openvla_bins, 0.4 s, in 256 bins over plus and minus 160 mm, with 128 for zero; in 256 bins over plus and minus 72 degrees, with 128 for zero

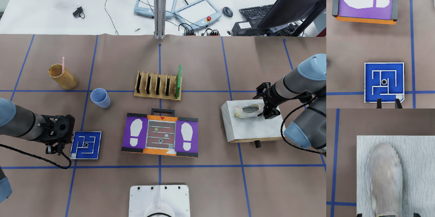R 425 -7 732, -2 35 94, 6 94 -35, 79. L -366 115 629, 3 35 93, -1 94 -35, 25. Camera 820, 2 -35 -94

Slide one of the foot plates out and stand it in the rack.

129 107 72 128 128 128 255 128 128 128 128 128 128 71
